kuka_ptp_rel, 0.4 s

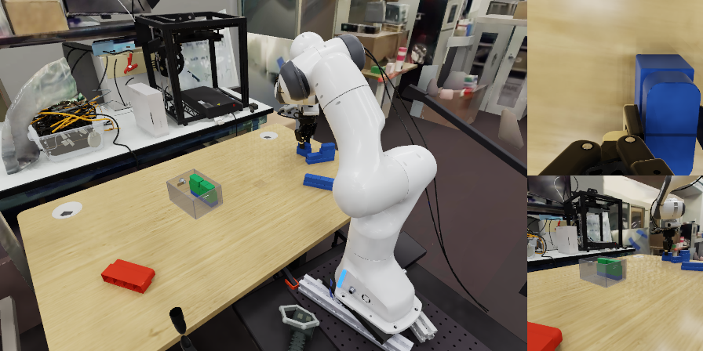R joints -1 46 -32 -90 30 127 122, 621 -319 52, 0 0 -100, 25 -97 0, 39. Camera -309 514 693, 70 -46 -55, -55 -84 0

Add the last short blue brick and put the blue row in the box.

PTP_REL {A1 -0.04, A2 -0.04, A3 0.07, A4 -0.01, A5 -0.19, A6 0.08, A7 -0.02}
GRIP(0.2)
